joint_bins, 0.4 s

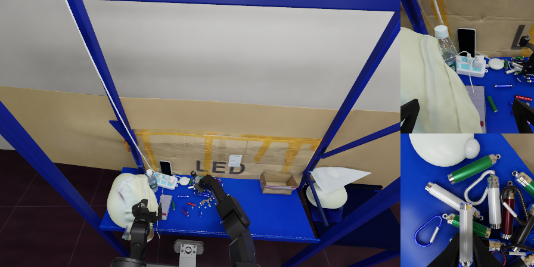R joints -54 0 48 -35 -33 26 57, 598 5 29, 23 30 -93, 79 -62 0, 13. L joints -5 -7 5 136 9 1 -64, 363 239 243, 92 0 -39, 0 -100 0, 99. Camera -91 -38 1270, 69 4 -72, 8 -100 2

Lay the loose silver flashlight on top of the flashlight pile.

128 128 128 128 128 128 128 0 128 128 128 128 128 128 128 253
